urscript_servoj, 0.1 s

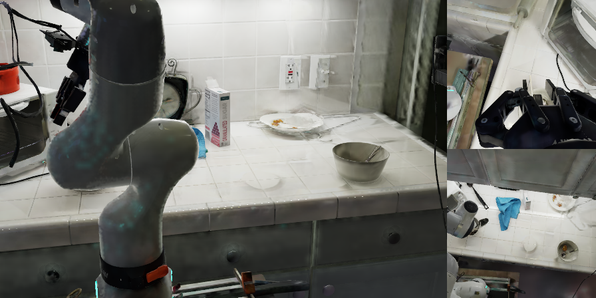R joints 5 -26 -5 -145 32 109 67, 370 129 199, -11 54 -84, 98 19 -1, 40. Camera -853 45 572, 90 -23 -36, -25 -97 -1
servoj([0.0900, -0.4539, -0.0808, -2.5232, 0.5656, 1.9054, 1.1747])
rq_move(139)

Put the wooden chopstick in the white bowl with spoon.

servoj([0.0909, -0.4618, -0.0811, -2.5280, 0.5666, 1.9066, 1.1725])
